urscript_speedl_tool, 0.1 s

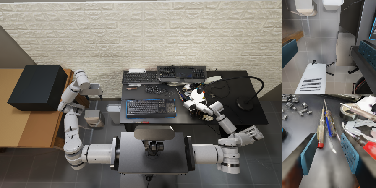R 392 1228 641, -26 67 70, 93 0 36, 34. L -372 1017 535, -1 100 0, 100 1 -1, 94. Camera 1283, -2 87 49, 100 2 0

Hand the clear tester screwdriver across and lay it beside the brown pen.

speedl(in_tool([-0.058, -0.076, 0.055, -0.07, -0.02, 0.12]), a=5) # right
rq_move(163) # right
speedl(in_tool([0.000, 0.000, 0.000, 0.00, 0.00, 0.00]), a=5) # left
rq_move(0) # left
